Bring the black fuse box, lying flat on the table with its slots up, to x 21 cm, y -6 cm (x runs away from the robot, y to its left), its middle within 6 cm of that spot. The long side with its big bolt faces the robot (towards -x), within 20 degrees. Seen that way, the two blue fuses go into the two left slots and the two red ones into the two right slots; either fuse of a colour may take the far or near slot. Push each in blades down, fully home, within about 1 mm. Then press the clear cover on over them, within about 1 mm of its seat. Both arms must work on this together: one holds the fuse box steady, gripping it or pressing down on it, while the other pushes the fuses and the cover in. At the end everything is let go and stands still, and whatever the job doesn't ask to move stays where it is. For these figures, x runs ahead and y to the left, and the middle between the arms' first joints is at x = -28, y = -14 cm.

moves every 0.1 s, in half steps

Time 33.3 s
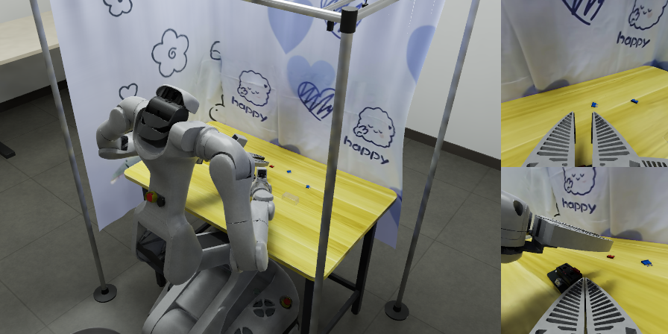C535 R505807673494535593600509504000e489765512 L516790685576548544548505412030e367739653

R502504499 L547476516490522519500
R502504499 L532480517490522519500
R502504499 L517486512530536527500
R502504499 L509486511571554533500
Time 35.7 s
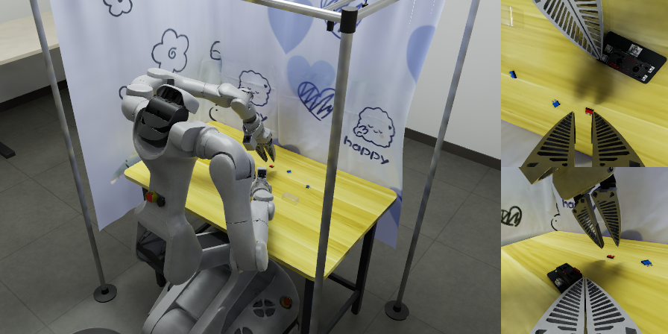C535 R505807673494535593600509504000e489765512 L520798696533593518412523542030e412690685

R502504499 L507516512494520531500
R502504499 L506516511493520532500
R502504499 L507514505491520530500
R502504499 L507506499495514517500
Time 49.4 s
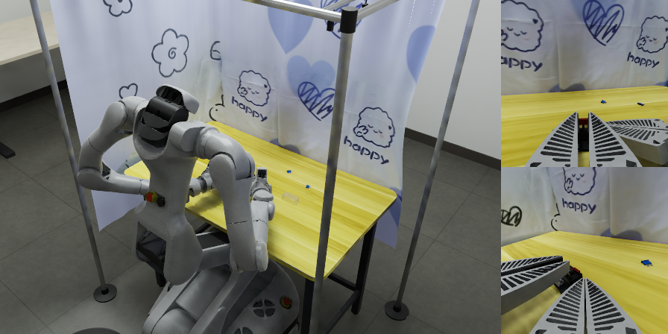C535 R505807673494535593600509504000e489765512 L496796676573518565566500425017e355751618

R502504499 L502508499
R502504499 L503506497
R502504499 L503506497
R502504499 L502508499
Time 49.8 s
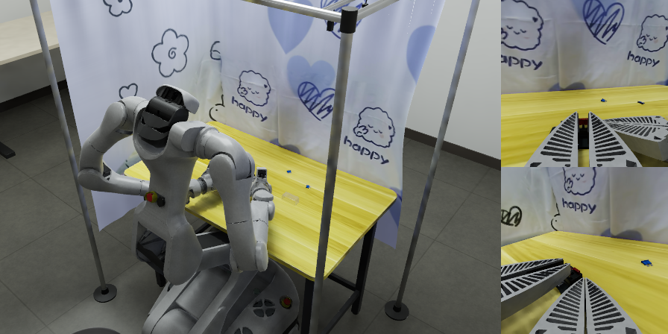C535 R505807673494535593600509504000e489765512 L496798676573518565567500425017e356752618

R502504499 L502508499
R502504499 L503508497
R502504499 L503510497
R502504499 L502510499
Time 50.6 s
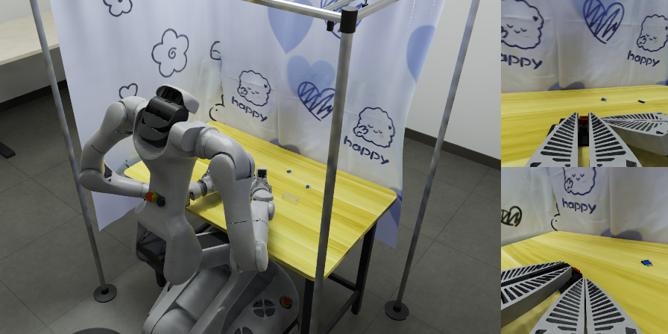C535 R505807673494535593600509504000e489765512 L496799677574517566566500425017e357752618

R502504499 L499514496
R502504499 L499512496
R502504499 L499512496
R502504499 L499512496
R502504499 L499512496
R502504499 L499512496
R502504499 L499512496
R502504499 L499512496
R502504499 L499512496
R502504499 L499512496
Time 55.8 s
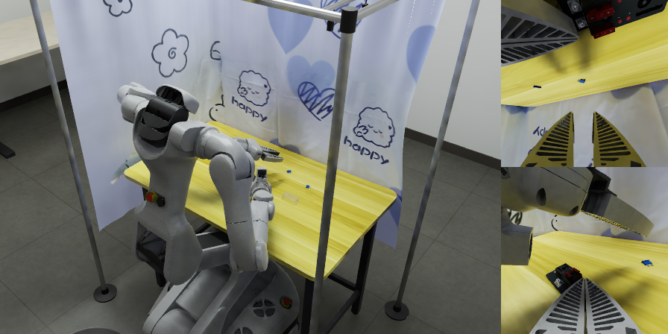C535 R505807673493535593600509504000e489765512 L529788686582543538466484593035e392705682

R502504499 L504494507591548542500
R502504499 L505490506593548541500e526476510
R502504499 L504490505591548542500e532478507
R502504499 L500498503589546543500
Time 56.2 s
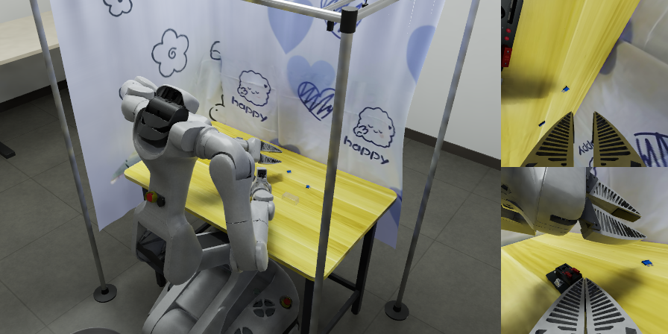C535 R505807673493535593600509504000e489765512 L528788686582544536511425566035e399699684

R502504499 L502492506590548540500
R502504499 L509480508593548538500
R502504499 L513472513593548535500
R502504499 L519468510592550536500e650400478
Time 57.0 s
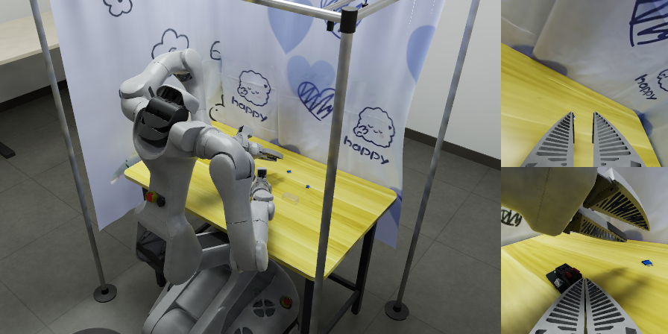C535 R505807673493535593600509504000e489765512 L529788687577552536563442449035e447670671

R502504499 L533496512508508535500e571386403
R502504499 L538502521506506536500e571400388
R502504499 L555502517508512535500
R502504499 L549512525506510536500
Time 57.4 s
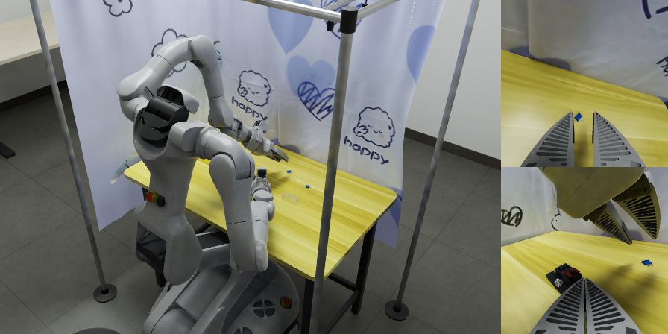C535 R505807673493535593600509504000e489765512 L534791690564569535574460446035e458654654

R502504499 L549518525505510537500
R502504499 L549520525504510536500e539506440
R502504499 L534510516504506520500e526510463
R502504499 L529510510502506519500
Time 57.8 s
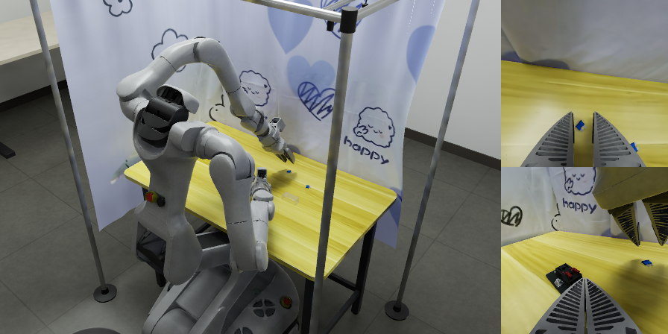C535 R505807673493535593600509504000e489765512 L542797695546583533579480442035e464654644

R502504499 L524520511500506526500
R502504499 L526514510501508520500
R502504499 L516516507501508523500
R502504499 L510516510500508526500
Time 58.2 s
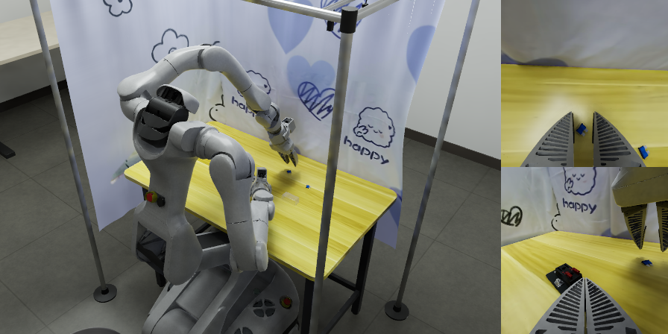C535 R505807673493535593600509504000e489765512 L545800696532590531579493439035e468660642

R502504499 L512514505501508523500
R502504499 L508514504502504512500
R502504499 L507512502e500518510
R502504499 L502510506e497510513
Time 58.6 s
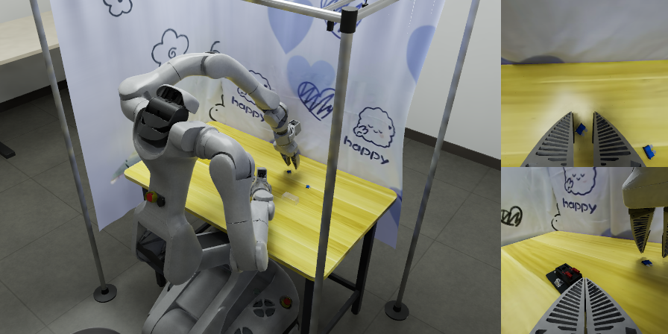C535 R505807673493535593600509504000e489765512 L546803696525592530577499436035e470666642

R502504499 L503508510
R502504499 L505508509
R502504499 L506502508
R502504499 L506498508
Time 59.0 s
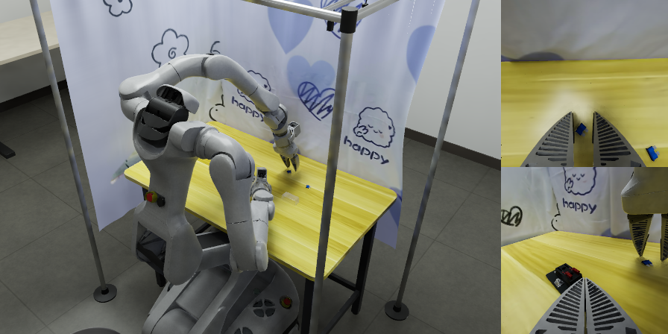C535 R505807673493535593600509504000e489765512 L545805696525592529578499437035e470668643

R502504499 L508496509
R502504499 L508496509
R502504499 L502496506
R502504499 L501498504
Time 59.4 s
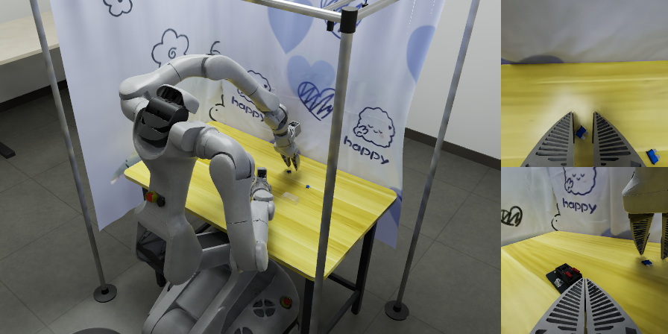C535 R505807673493535593600509504000e489765512 L546805697526592530577499437035e470668643

R502504499
R502504499
R502504499
R502504499
R502504499
R502504499
R502504499
R502504499
R502504499 L500502503500498500495
R502504499 L500504503498496501495
R502504499 L498506501498498501492
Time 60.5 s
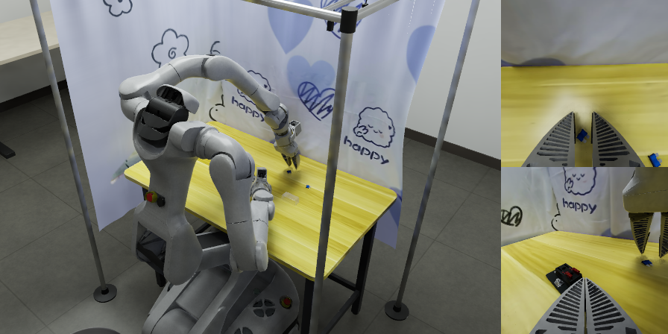C535 R505807673493535593600509504000e489765512 L547805698525592531578500437029e470669643

R502504499 L498508494498500501492
R502504499 L496508495498500501492
R502504499 L496508495498498501492
R502504499 L496508495500498500492
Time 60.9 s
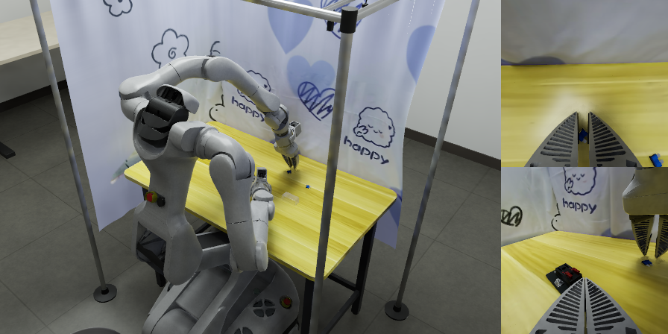C535 R505807673493535593600509504000e489765512 L547806698525592531578500437015e470669643

R502504499 L498508494499500498493
R502504499 L498506494
R502504499 L496504498
R502504499 L495504497
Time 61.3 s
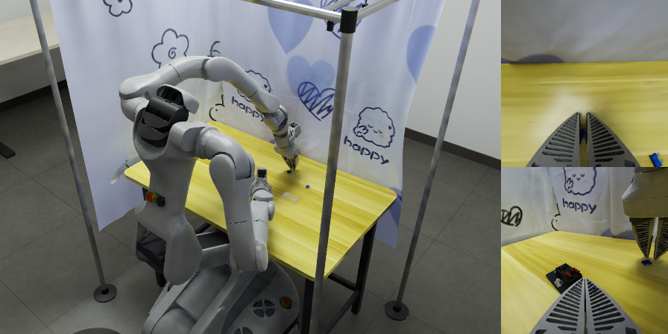C535 R505807673493535593600509504000e489765512 L546806697526592531578499437010e470669643

R502504499 L492504494
R502504499 L489502486
R502504499 L485500479
R502504499 L484498474
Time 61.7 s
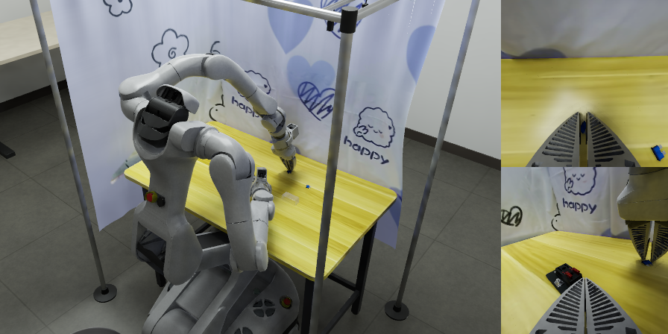C535 R505807673493535593600509504000e489765512 L543807695525592531578500437010e470667642

R502504499 L486498473
R502504499 L487498475
R502504499 L486500473
R502504499 L486500473
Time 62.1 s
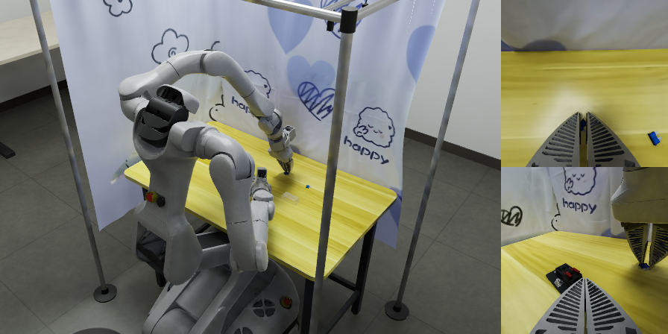C535 R505807673493535593600509504000e489765512 L541807691525592531578500437010e469664641

R502504499 L484500474
R502504499 L484498474
R502504499 L486498473
R502504499 L486500473
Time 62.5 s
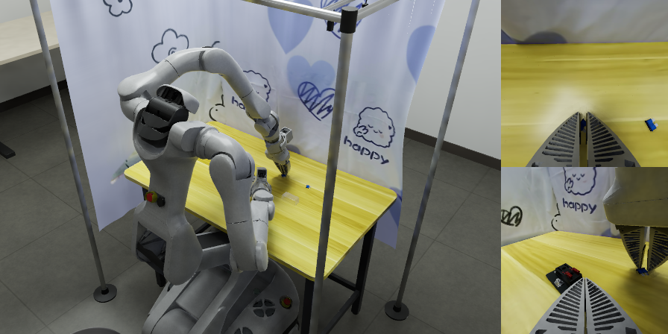C535 R505807673493535593600509504000e489765512 L537807686525592531578500437010e469660640

R502504499 L484500474
R502504499 L493490485
R502504499 L502482496
R502504499 L500476497488488507521
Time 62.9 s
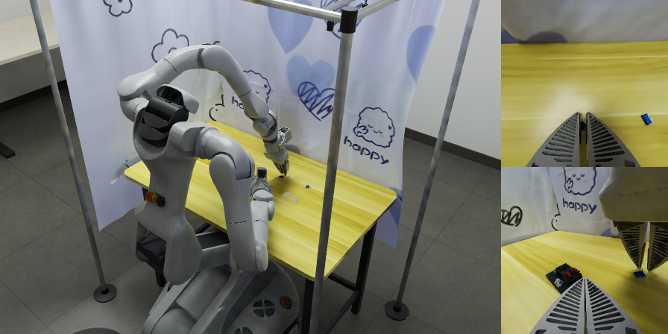C535 R505807673493535593600509504000e489765512 L536804685524592530579500438015e468658640

R502504499 L495474494477476516521
R502504499 L498472494476470515511
R502504499 L495476491476470512500
R502504499 L494484492479468509500e491526536
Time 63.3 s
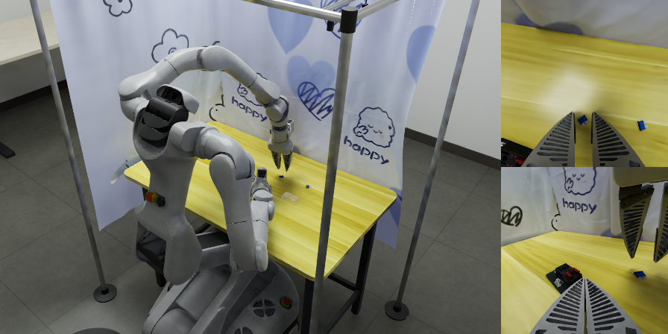C535 R505807673493535593600509504000e489765512 L534799685509598519590500456030e467661644

R502504499 L494490492479466506500e492530535
R502504499 L489502493481462505500
R502504499 L492506494483462504500
R502504499 L495510494486462501500
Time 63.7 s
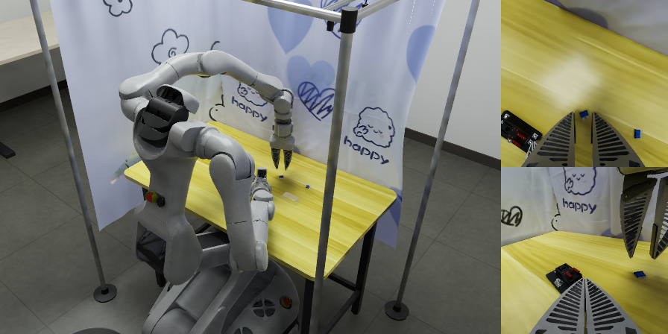C535 R505807673493535593600509504000e489765512 L532798684502600510598500478030e466666649

R502504499 L495514497487462500500
R502504499 L496518495488462502530
R502504499 L496520495490460500530
R502504499 L498520494490460498515
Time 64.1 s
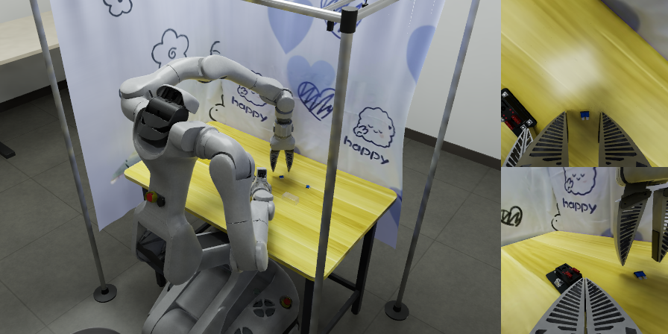C535 R505807673493535593600509504000e489765512 L531801684500600502600499509058e466671651

R502504499 L499516496492460499500
R502504499 L499514496494476499500e506514492
R502504499 L500514497497494500500
R502504499 L505510493
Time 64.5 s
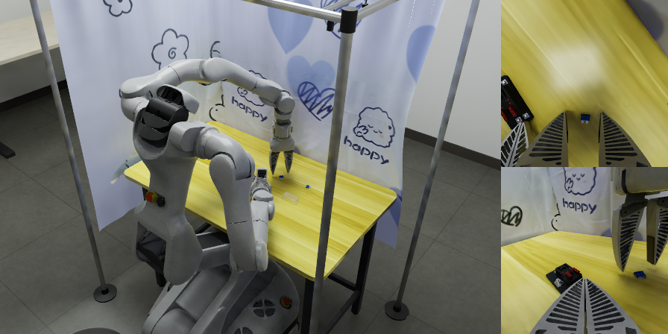C535 R505807673493535593600509504000e489765512 L531804685501600499597500523059e467673651

R502504499 L504512492
R502504499 L501514494
R502504499 L502508496
R502504499 L502504496
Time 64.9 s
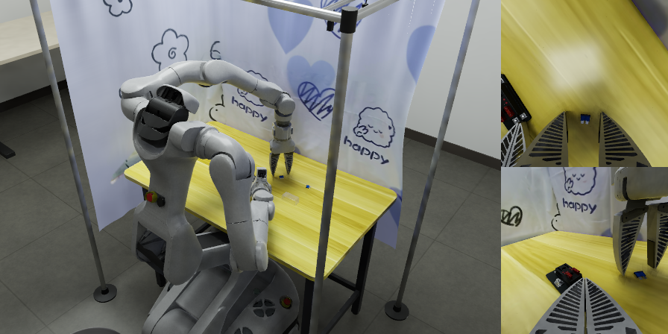C535 R505807673493535593600509504000e489765512 L531806684501600499597500523059e467675650

R502504499 L500502497
R502504499 L500502497
R502504499 L500502497
R502504499
R502504499
R502504499
R502504499
R502504499
R502504499
R502504499
R502504499
R502504499
R502504499 L500500500500500500495
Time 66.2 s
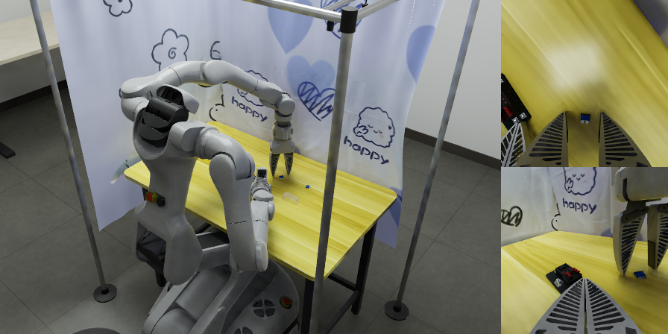C535 R505807673493535593600509504000e489765512 L531806684501600499597500523058e467676650

R502504499 L501500502500500500495
R502504499 L504498507500508500492
R502504499 L504498512500518500492
R502504499 L502500509500514500492
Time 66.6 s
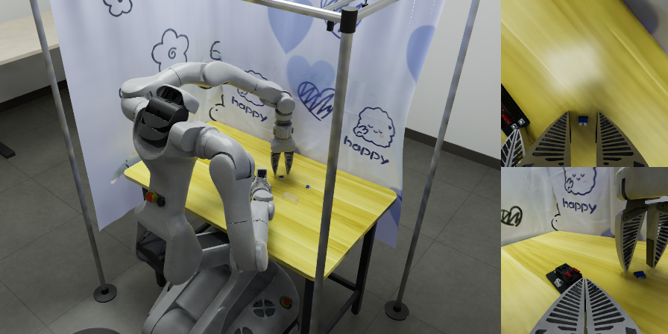C535 R505807673493535593600509504000e489765512 L532805686501600498599499516046e468677651

R502504499 L498504501500504500492
R502504499 L498506501501500502492
R502504499 L498506501501500502492
R502504499 L498504501501500502493
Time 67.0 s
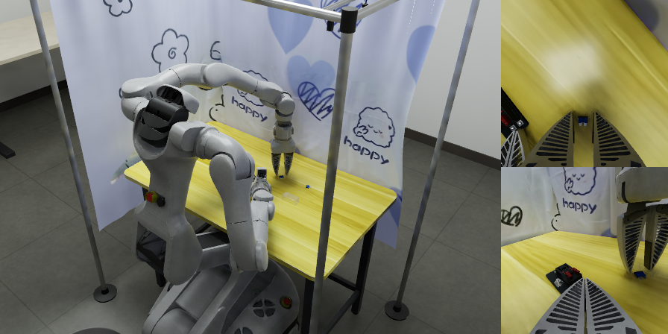C535 R505807673493535593600509504000e489765512 L532806685501600498599499515035e468678650

R502504499 L498504504
R502504499 L498504504
R502504499 L497504503
R502504499 L498504501
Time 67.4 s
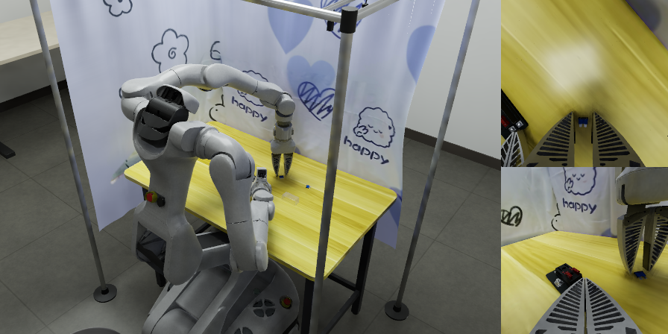C535 R505807673493535593600509504000e489765512 L532807685501600498599500515031e468679650

R502504499 L498504501
R502504499
R502504499 L500502503
R502504499 L500504503
R502504499 L500502503
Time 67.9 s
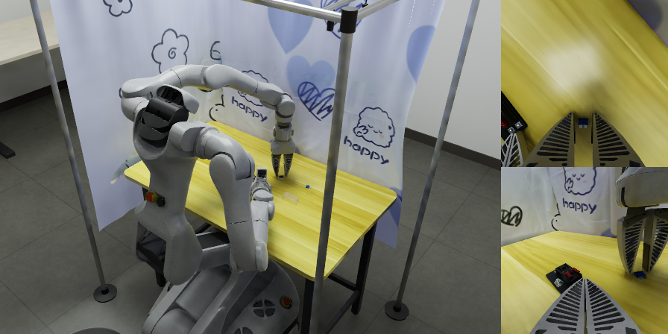C535 R505807673493535593600509504000e489765512 L532808686500600498599500515031e468680650

R502504499 L498502501
R502504499
R502504499 L500502503
R502504499 L500504500
R502504499
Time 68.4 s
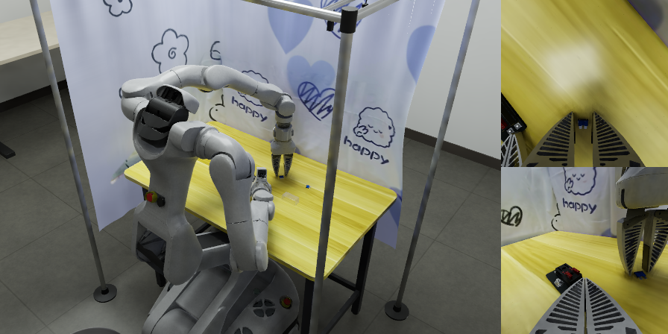C535 R505807673493535593600509504000e489765512 L532808686500600499599500515031e468680650

R502504499
R502504499
R502504499
R502504499
R502504499
R502504499
R502504499
R502504499
R502504499
R502504499
R502504499
R502504499
R502504499
R502504499
R502504499
R502504499
R502504499
R502504499 L498502501500500500495
R502504499 L498502501500500500495
R502504499 L498500501500500500492
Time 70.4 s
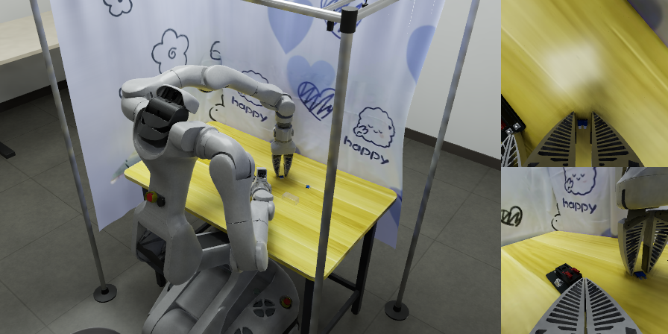C535 R505807673493535593600509504000e489765512 L532808686501600499599500515025e468680650

R502504499 L497500500500500500492
R502504499 L499500498500500500492
R502504499 L499500498500500500492
R502504499 L500500500500500500492
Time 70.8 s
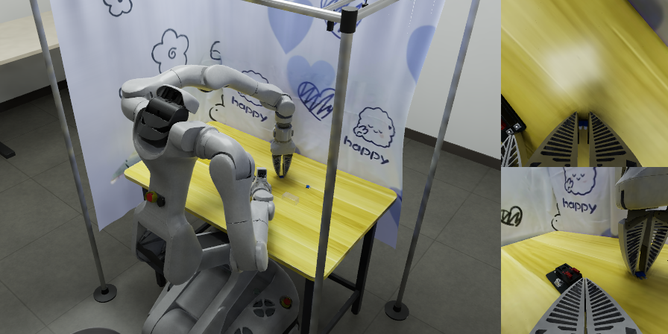C535 R505807673493535593600509504000e489765512 L532808686501600499599500515017e468680650

R502504499 L500500500500500500495
R502504499 L500500500500500500495
R502504499 L500490500500500500506
R502504499 L500482500
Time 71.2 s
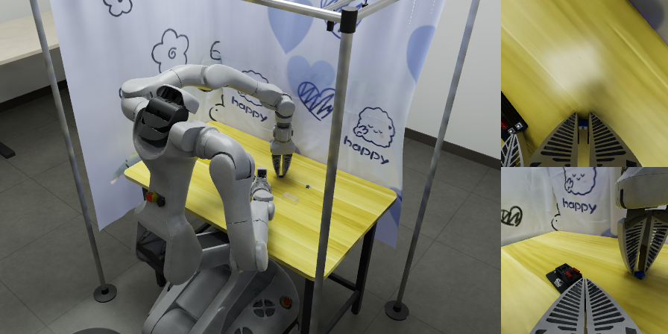C535 R505807673493535593600509504000e489765512 L531808686500600499599500515017e467677651

R502504499 L504472502504492486500
R502504499 L506468501510484474500
R502504499 L494462505512482470500
R502504499 L492462506510482468500
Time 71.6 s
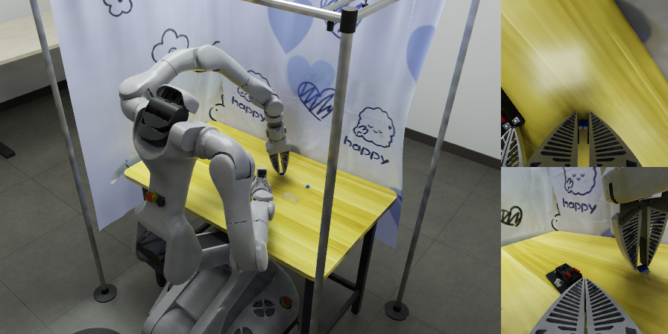C535 R505807673493535593600509504000e489765512 L531803685518598506595481523017e461661654

R502504499 L489468506510480468500
R502504499 L488472504510480468500
R502504499 L486478501507482468500
R502504499 L486480501505482468500
